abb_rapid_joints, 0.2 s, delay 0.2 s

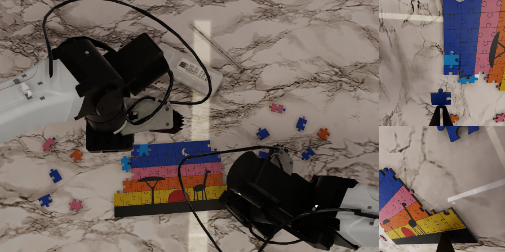R joints 65 94 42 -9 -2 100, 152 -83 17, 19 44 -88, -54 -70 -47, 0. L joints -50 117 89 -61 1 37, 252 105 57, 2 -2 -100, -100 -6 -2, 3. Camera -2 -4 859, 32 -1 -95, 2 -100 2
T_ROB_R: MoveAbsJ [64.6,94.5,41.7,-8.6,-1.6,100.0], vmax, fine, tool0;
T_ROB_R: g_MoveTo 0.0;
T_ROB_L: MoveAbsJ [-49.9,116.8,89.1,-61.3,0.6,37.1], vmax, fine, tool0;
T_ROB_L: g_MoveTo 3.1;

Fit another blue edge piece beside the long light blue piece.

T_ROB_R: MoveAbsJ [64.0,95.0,41.9,-10.5,-0.2,100.3], vmax, fine, tool0;
T_ROB_L: MoveAbsJ [-46.3,119.0,86.2,-57.7,0.7,40.8], vmax, fine, tool0;
T_ROB_L: g_MoveTo 0.0;
